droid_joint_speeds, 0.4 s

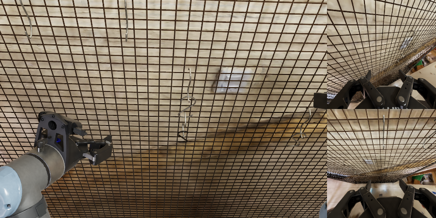R joints -72 -53 -111 -77 81 16, 375 -360 1526, 50 0 -86, -2 -100 -1, 88. L joints -69 -53 -150 -32 53 30, 395 135 1329, 64 -40 -65, -41 -90 15, 88. Camera 9 10 2234, 44 -4 -90, -2 -100 3

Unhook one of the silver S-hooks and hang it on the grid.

[0.00, 0.00, 0.00, 0.00, 0.00, 0.00, 0.00, -0.37, -1.18, -0.17, 1.77, -0.02, -0.32, 0.00]
